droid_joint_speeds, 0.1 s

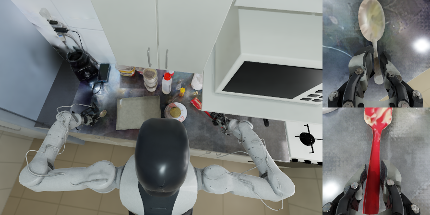R joints 4 9 -17 -109 -26 -30 17, 393 -363 50, 54 50 -68, 73 -68 8, 24. L joints 8 4 4 -96 22 -42 -33, 363 469 39, 31 -31 -90, -73 -68 -2, 10. Camera 41 -15 1126, 36 1 -93, 2 -100 -1

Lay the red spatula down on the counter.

[-0.05, -0.07, -0.09, 0.06, -0.09, 0.06, -0.13, 1.00, 0.05, -0.03, 0.07, 0.08, 0.12, 0.02, 0.17, 1.00]
